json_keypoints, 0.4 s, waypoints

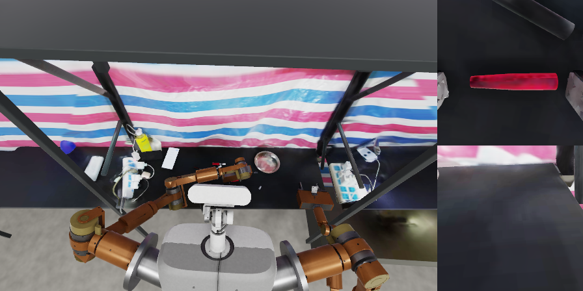R 425 -463 102, 93 -1 -38, -1 -100 -1, 84. L 469 -68 15, 10 4 -99, 26 -97 -1, 63. Camera -132 -15 1280, 55 4 -83, 6 -100 0
{"right": {"points": [313.8, -461.7, 147.5, 425.5, -410.6, 102.7, 424.2, -514.6, 101.5]}, "left": {"points": [457.8, -72.5, 133.9, 480.0, -107.9, 14.0, 458.8, -27.7, 15.1]}}

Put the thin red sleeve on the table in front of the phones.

{"right": {"points": [314.8, -459.8, 147.5, 426.5, -408.8, 102.8, 425.2, -512.4, 101.5]}, "left": {"points": [458.4, -72.1, 151.4, 476.6, -94.5, 31.7, 462.4, -41.5, 32.2]}}
